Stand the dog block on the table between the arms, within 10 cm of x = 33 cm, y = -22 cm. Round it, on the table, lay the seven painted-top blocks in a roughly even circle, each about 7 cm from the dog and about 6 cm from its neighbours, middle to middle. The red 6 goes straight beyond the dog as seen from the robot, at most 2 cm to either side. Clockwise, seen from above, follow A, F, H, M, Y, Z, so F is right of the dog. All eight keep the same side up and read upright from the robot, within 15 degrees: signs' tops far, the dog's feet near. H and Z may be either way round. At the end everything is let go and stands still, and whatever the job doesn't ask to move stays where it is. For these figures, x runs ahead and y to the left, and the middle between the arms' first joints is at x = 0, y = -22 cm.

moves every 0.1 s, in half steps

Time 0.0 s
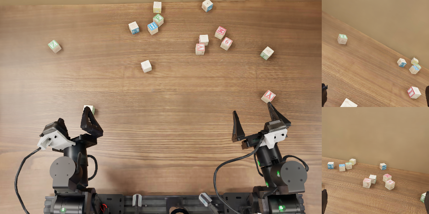C571 R556668309476496597597493523091 L436677308484511598588456519091

R490506513494498499460
R479512527489496498460
R467522548483496497478
R465526560483500497500
R477520547488504497500
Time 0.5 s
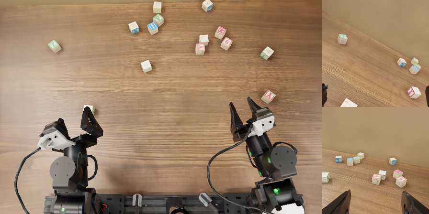C571 R549671315470503595595494530048 L436677308484511598588456519091

R480514551490506497500
R473494558497504498500
R463504571492502498500
R477492551
R475488555500504500500
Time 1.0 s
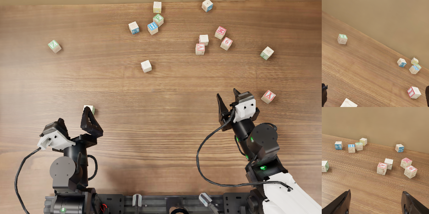C571 R543680326470516594595494531048 L436677308484512598588456519091

R465484563502502501500
R454492578500502500500
R470492554
R471488557501502503500
R463488567501502503500
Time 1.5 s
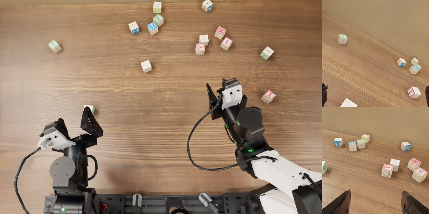C571 R536684336469521593594493533048 L436677308484512598588456519091

R451494580498500503500
R464488558
R466488559502502504500
R460494565500500504500
R450502577496500502500
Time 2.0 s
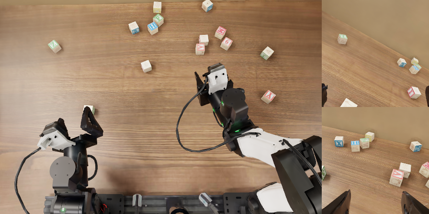C571 R528688348468526591594494535048 L436677308484512598588456519091

R464496558
R464496558498500503500
R459500566496500502500
R447506578496498502500
R460498556
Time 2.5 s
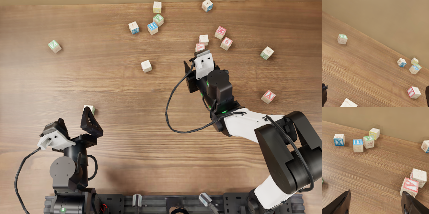C571 R520692359467532589593494537048 L436677308484512598588456519091

R460500556498500503500
R455504564494498503500
R452502567495498504500
R452504567494496503500
R448506569492496502500
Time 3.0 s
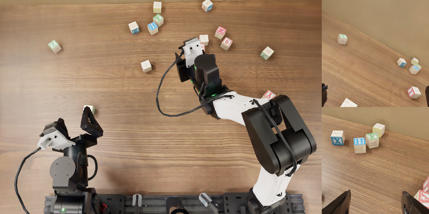C571 R514696368467538586592495538048 L436677308484512598588456519091

R445504570490494501500
R446502564492494502500
R452498555492492502500
R455500550490492501500
R459498546490492501500
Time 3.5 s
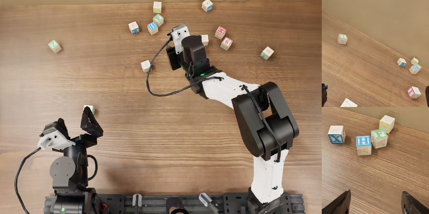C571 R506701380466551579591496541048 L436677308484512598588456519091

R461496542492492502500
R466494538492492502500
R468496535491492499500
R470496536491490499500
R472494537491490499500
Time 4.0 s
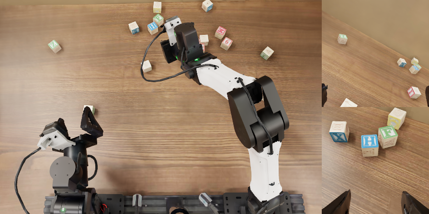C571 R502703384465560572589499545048 L436677308484512598588456519091

R474494533492490498500
R476494530495492497500
R478494529498492499500
R479496527498492499500
R479498527497492498500
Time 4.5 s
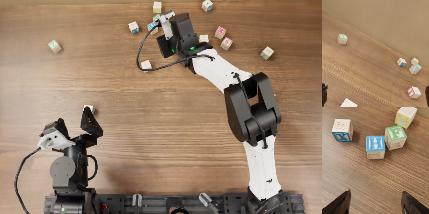C571 R499704387464567565587500549048 L436677308484512598588456519091

R479498527495492497500
R483494525500494500500
R486492520503496502500
R491492516
R492494514
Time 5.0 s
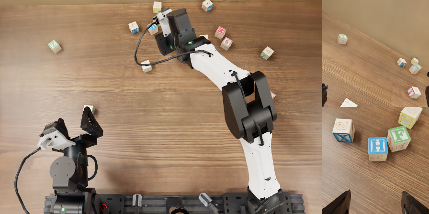C571 R497704389464569563587500550048 L436677308484512598588456519091

R492494514
R492496514
R496496511
R497498505
R500498504
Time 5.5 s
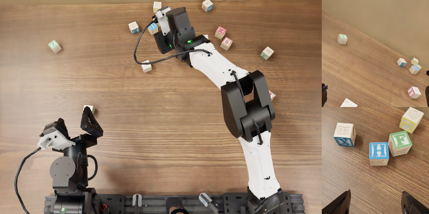C571 R496704390462568563586500551048 L436677308484512598588456519091

hold
hold
hold
hold
R500512512
R499522525502498501500
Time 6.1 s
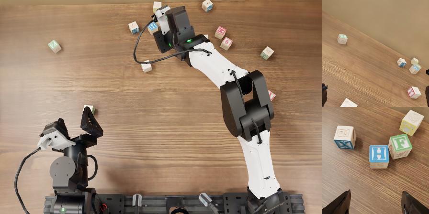C571 R495704392462567563586500551048 L436677308484512598588456519091

R495532532
R496536535502498501500
R490528533
R486522529505498503500
R485516526505498503500
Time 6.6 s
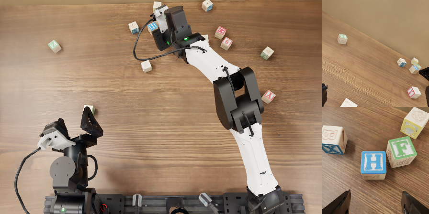C571 R494711398461566564585500552048 L436677308484512598588456519091

R487514522505498503500
R486512520
R487510518505498503500
R487510518
R488512516
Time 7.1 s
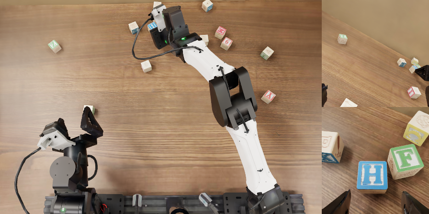C571 R491714403459564565585500553048 L436677308484512598588456519091

R486512515
R488512512
R490510508
R490510506
R489512507
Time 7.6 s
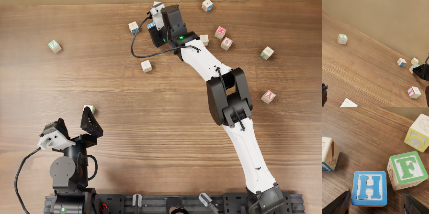C571 R490716406459563565585500553048 L436677308484512598588456519091

R487512506
R489510503
R492506498
R495502497
R495500497
R493500496
R493500496
R497500498
hold
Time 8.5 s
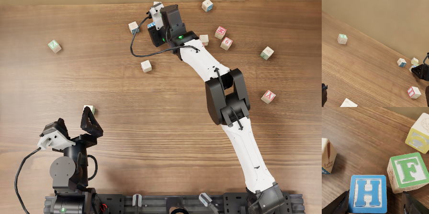C571 R490718407459564565585500553048 L436677308484512598588456519091

R498500499500500500460 L500500500500500500460
R498500499500500500460 L500500500500500500460
R498500499500500500471 L500500500500500500474
R498500499500500500471 L500500500500500500492
R498500499500500500471
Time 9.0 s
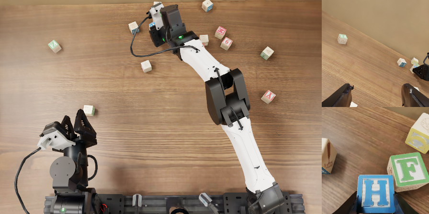C571 R490718407459564565585500553029 L436677308484512598588456519045

hold
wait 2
R496484500 L507504516496508502500
R495468501503500502490 L516508532493516505500
R494448503508500502490 L529520554488524509500
R494428506510500503490 L540528565484530511500
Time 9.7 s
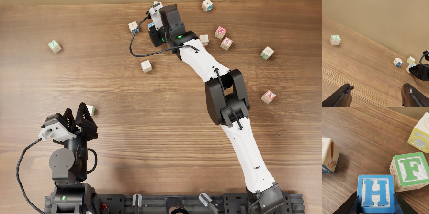C571 R489718406459564564585500553029 L438677314490513599589458514045

R496426507510500503490 L534530548485524510500
R499414502511502504490 L535524551488522509500
R502402497513504505490 L538500562499520509500
R504394489513506505490 L542508575494520510500
R513402478511510504490 L543504581496522511500
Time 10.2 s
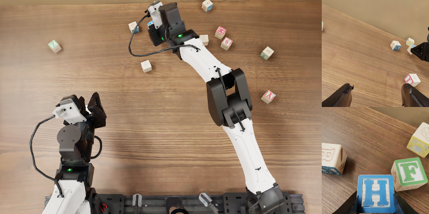C571 R489712404459563566585499553029 L444686326501524597592463508045

R521420468507512504490 L543494585501522510500
R527440462504514505490 L546490587501522510500
R521452475504512505490 L535488562502516508500
R526456467502512504490 L535484562505516507500
R534456455503512502490 L536486572507518509500
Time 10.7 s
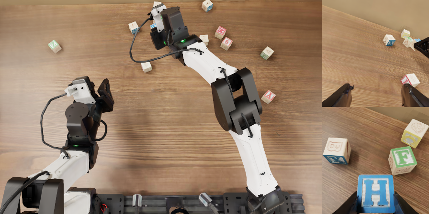C571 R492709397462563568587499549029 L450689339509528595594466501045

R541452443505514503490 L544492586504520509500
R529446462507512504490 L535488562504516509500
R531450455504512505490 L535486562505518507500
R537458445504512505490 L538490573504518509500
R546464430502514504490 L544500586501522510500
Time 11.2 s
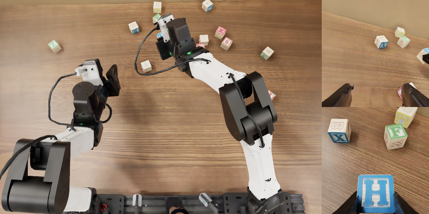C571 R498707387466563569589499545029 L455691353517531594595470493045

R533462452505512503490 L536498561502518508500
R536460451505512503490 L536498561502518508500
R541466443505512503490 L541502568499518509500
R549470429502514504490 L548504584501522510500
R536466451504512505490 L537498559503518506500
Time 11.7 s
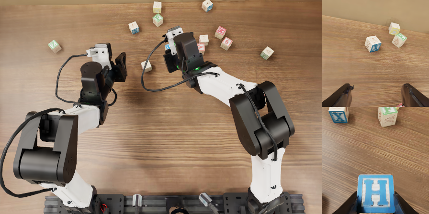C571 R505706375469564571591499541029 L461695366524534591595473485045

R535466449504512505490 L535498555502518508500
R541472438505514503490 L538502562501520510500
R547476428503514502490 L541502573501522510500
R550472427505514503490 L542502566501522510500
R552474426504516505490 L541500561503524511500
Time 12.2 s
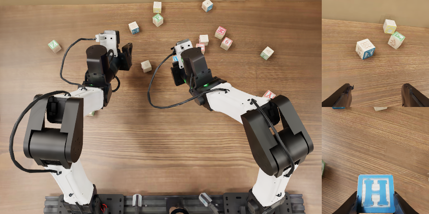C571 R511705364473564572593498537029 L466698376530539587595476479045

R552478426504516505490 L538498557503524511500
R551480425504516505490 L538500555503524511500
R553482422503516502490 L535500551503524511500
R549484429503516502490 L531498546503522511500
R549484432505518503490 L532498544503526511500
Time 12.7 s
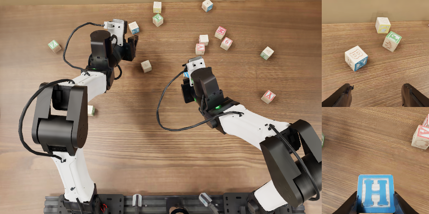C571 R520703347478564574595498530029 L471700386538544582593481468045

R552488426502520504490 L533498547504528514500
R541490445502516504490 L527494537506522510500
R541488450502518504490 L523494532506524510500
R543496446502518501490 L522498534503526511500
R548498438502520501490 L524498537504530514500
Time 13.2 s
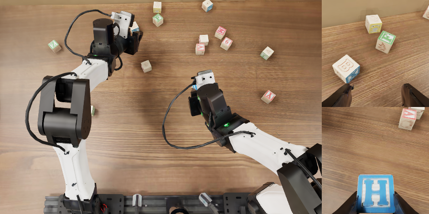C571 R526702336483563576597498524029 L475702391545549574589485456045

R547498439502522501490 L525498536505530515500
R548498442501522503490 L522496534507530516500
R547498444501524503490 L519494534507530516500
R546498448501522503490 L516496532508530514500
R542500455503522502490 L512494530509526512500
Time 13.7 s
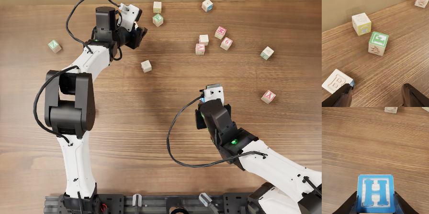C571 R532701325489564576599498515029 L479703396552555565581492443045

R538502462503520502490 L508496526508522510500
R532504473502516501490 L504496521508516507500
R530504476502514501490 L502496520506514506500
R528504477502512501490 L501496519506512506500
R529506475502512501490 L501496519507512504500
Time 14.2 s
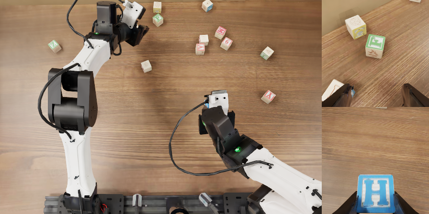C571 R534701321493564577599499510029 L480703398554558561577496436045

R529506475502512501490 L501498519507512504500
R529506475502512501490 L501498519504512505500
R529506475500512500490 L501500519504512505500
R526506480500510500490 L499496518506510501500
R521506487502510501490 L498496515506508501500
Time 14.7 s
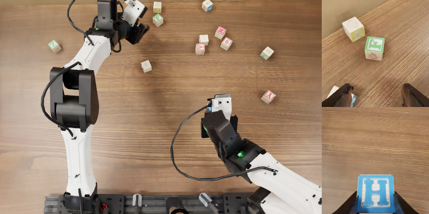C571 R536701319495564577600499507029 L481703400555559559574498433045

R519506488503508499490 L498498511504506500500
R519508488503506499490 L498498511504504500500
R518508490501506498490 L498498511
R518508490500506500490 L498498511
R513504494502506501490 L498498508
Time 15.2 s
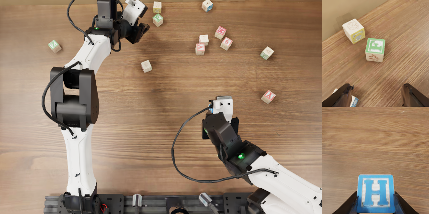C571 R538701317497564577600499505029 L481703400556559559573499431045

R509504496 L497498505
R505502499 L498498503
hold
hold
hold
L519508507501502498500
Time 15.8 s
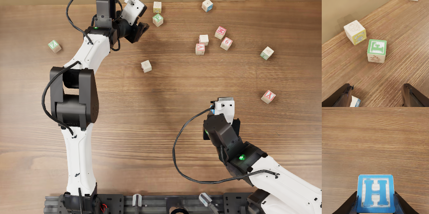C571 R539702317498563577600499504029 L480703401556558559572500431045

L539514516501504498500
L550522525499506497500
L553524529
L555522525499504497500
L551518523500504496500
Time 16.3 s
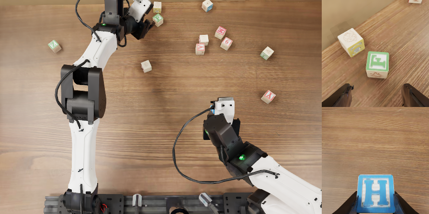C571 R539702317498563577600499504029 L487707408558556558570501429045

L542516520
L536514519
L533514515498500496500
L534512513499500495500
L533516510
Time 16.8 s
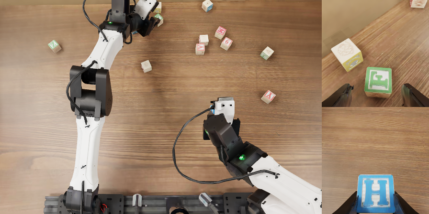C571 R539702317498563577600499504029 L491710413560555559569501428045

L531518507
L525514501
L521514500
L517514503
L517514503
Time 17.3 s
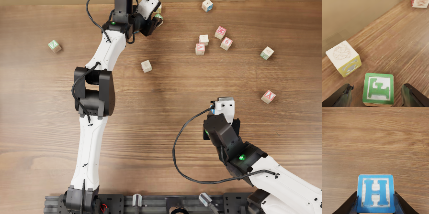C571 R539702317498563577600499504029 L493713414560554558569501428045

L515520502
L513522501
L513520501
L513514498
L514508496
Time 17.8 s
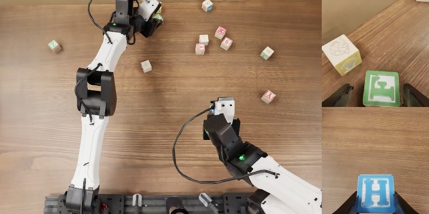C571 R539702317498563577600499504029 L493716415560555558569500428045

L514502496
L514502496
L514502496
L514502496
L512502495
L511502497
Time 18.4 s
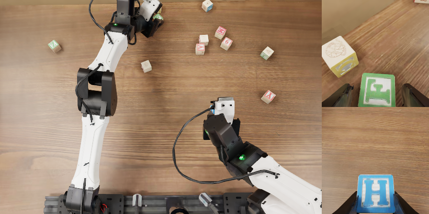C571 R539702317498563577600499504029 L494716415561554558569499428045

L504502498
L499502502
L496502502
L496502502
L495502501
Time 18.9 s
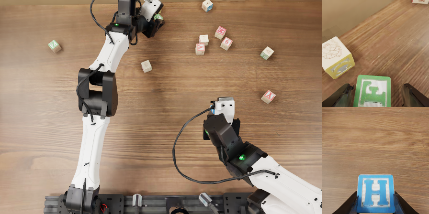C571 R539702317498563577600499504029 L495716415561555557569499428045

L497500501
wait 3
L497500501500498500460
L498500499500500500460
L498500499500500500471
L500500500500500500471
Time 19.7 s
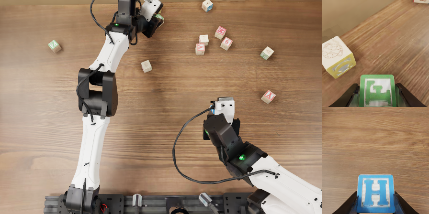C571 R539702317498563577600499504029 L495716415561555558570499428030

L501500498500500500471
L500482500503500499490
L499464502
L502440501507500500490
L503414502510500499490
L513404482510506499490
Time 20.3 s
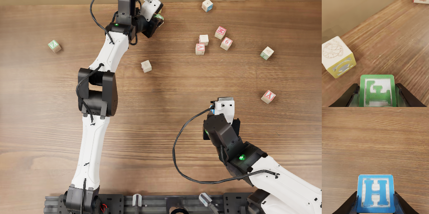C571 R539702317498563577600499504029 L495716414560555557570499428030

L524396463511514497490
L539398446511522497490
L551408433514528496490
L557424422514528496490
L558438416511528497490
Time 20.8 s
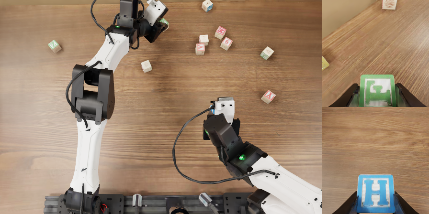C571 R539702317498563577600499504029 L500709402566555551563498422030

L556444417510526499490
L554444420511524497490
L551442421511522497490
L552442419511522497490
L538442443512518495490
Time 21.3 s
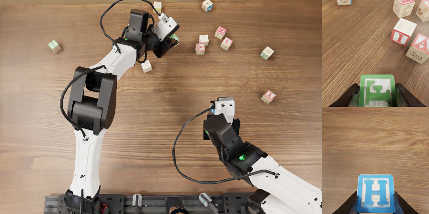C571 R539702317498563577600499504029 L508709387570556543554497416030

L538444443512518495490
L540448435512518495490
L545450424509520496490
L542448441509518496490
L542448441512518495490
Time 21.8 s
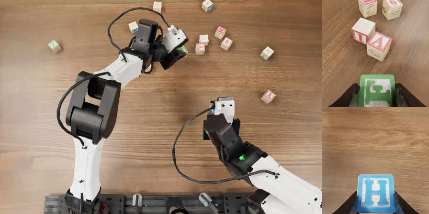C571 R539702317498563577600499504029 L516707373574556537546497411030

L540450435512518495490
L543454423509520496490
L537452441510516494490
L537452441510518494490
L538456434509518496490
